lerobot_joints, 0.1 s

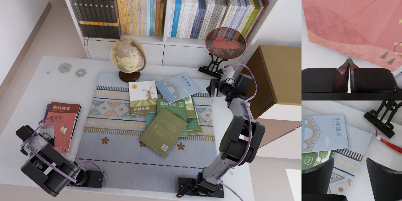R joints -19 106 72 -3 -36 -23, 489 -350 144, 81 35 -48, 39 -92 -1, 70. L joints 57 70 29 -32 0 42, 86 458 18, 14 23 -96, 27 -94 -19, 0. Camera -100 -35 966, 50 2 -87, 7 -100 2
{"right_j1.pos": -18.7, "right_j2.pos": 105.6, "right_j3.pos": 72.2, "right_j4.pos": -2.9, "right_j5.pos": -35.9, "right_j6.pos": -22.6, "right_grip.pos": 80, "left_j1.pos": 57.2, "left_j2.pos": 70.3, "left_j3.pos": 28.8, "left_j4.pos": -32.4, "left_j5.pos": -0.2, "left_j6.pos": 42.3, "left_grip.pos": 0}

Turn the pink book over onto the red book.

{"right_j1.pos": -18.7, "right_j2.pos": 105.6, "right_j3.pos": 72.2, "right_j4.pos": -2.9, "right_j5.pos": -35.9, "right_j6.pos": -22.6, "right_grip.pos": 81, "left_j1.pos": 56.7, "left_j2.pos": 70.3, "left_j3.pos": 28.3, "left_j4.pos": -32.2, "left_j5.pos": -0.8, "left_j6.pos": 41.8, "left_grip.pos": 0}
